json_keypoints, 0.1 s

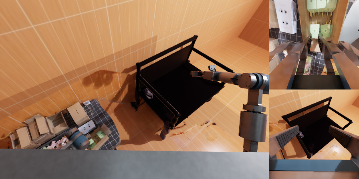R 639 -398 468, 76 1 -65, 0 -100 -1, 93. L 299 345 79, 12 12 -99, -66 -74 -17, 21. Base. Camera 54 1 1048, 61 1 -79, 1 -100 0
{"right": {"points": [547.3, -399.4, 545.6, 638.4, -341.9, 468.3, 638.9, -454.7, 467.3]}, "left": {"points": [284.9, 330.6, 197.5, 285.3, 330.0, 75.7, 312.1, 360.1, 82.5]}, "base": [0.0, 0.0, 0.000]}

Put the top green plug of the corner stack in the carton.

{"right": {"points": [547.5, -399.4, 545.7, 638.5, -341.8, 468.4, 639.1, -454.5, 467.3]}, "left": {"points": [285.1, 329.7, 195.8, 292.5, 336.7, 75.9, 305.6, 351.4, 79.2]}}
